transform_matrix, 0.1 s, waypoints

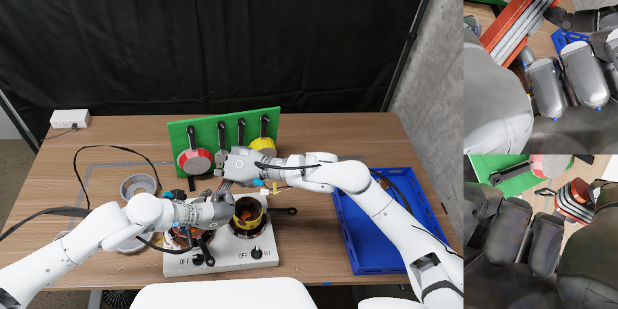R 507 -21 241, 58 8 -81, -41 -84 -37, 28, tips -62 -144 232, -59 -182 233, -30 -144 134, -9 -147 130, 10 -154 122. L 474 12 207, 95 -21 -21, -25 -95 -17, 49, tips -66 139 226, -65 198 226, -30 153 127, -9 155 123, 10 161 115. Camera -88 3 1013, 66 -3 -75, -4 -100 0
right matrix: 0.710 -0.405 0.576 0.507 -0.542 -0.837 0.080 -0.021 0.450 -0.369 -0.813 0.241; gripper: 0.028; thumb: -0.062 -0.144 0.232; index: -0.059 -0.182 0.233; middle: -0.030 -0.144 0.134; ring: -0.009 -0.147 0.130; little: 0.010 -0.154 0.122
left matrix: 0.160 -0.250 0.955 0.474 -0.213 -0.953 -0.214 0.012 0.964 -0.169 -0.206 0.207; gripper: 0.049; thumb: -0.066 0.139 0.226; index: -0.065 0.198 0.226; middle: -0.030 0.153 0.127; ring: -0.009 0.155 0.123; little: 0.010 0.161 0.115

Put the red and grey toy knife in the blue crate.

right matrix: 0.709 -0.405 0.577 0.507 -0.542 -0.837 0.078 -0.021 0.451 -0.368 -0.813 0.240; gripper: 0.000
left matrix: 0.165 -0.246 0.955 0.455 -0.215 -0.954 -0.209 0.022 0.963 -0.171 -0.210 0.215; gripper: 0.052; ring: -0.009 0.155 0.124
